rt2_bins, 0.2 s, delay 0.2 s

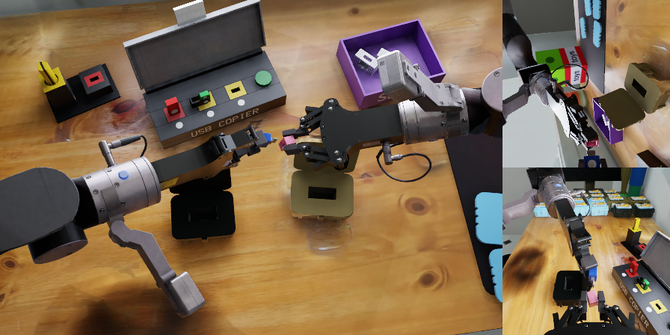R 407 -56 160, -2 96 -27, 100 2 1, 13. L 400 -1 173, 39 -88 -28, 0 31 -95, 20. Camera 125 14 812, 36 -2 -93, -5 -100 0

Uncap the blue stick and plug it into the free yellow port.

0 128 123 126 128 128 128 255 128 128 128 128 128 128 255
